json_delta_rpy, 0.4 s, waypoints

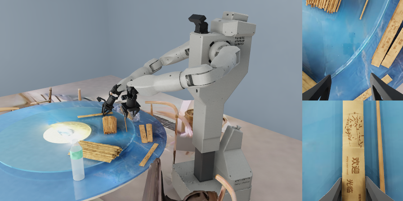R 743 -295 48, 54 3 -84, 4 -100 -1, 30. L 640 152 195, 5 -26 -97, -98 -20 0, 53. Base. Camera 1005 1731 891, -29 -89 -34, -95 31 0

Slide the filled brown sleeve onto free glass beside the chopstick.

{"right": {"position": {"x": 1.6, "y": -0.2, "z": -1.3}, "rotation": {"roll": -0.1, "pitch": -0.1, "yaw": 0.0}, "grip": 0.00}, "left": {"position": {"x": -5.1, "y": 1.7, "z": -9.7}, "rotation": {"roll": 0.0, "pitch": 0.6, "yaw": -0.5}, "grip": 0.60}}
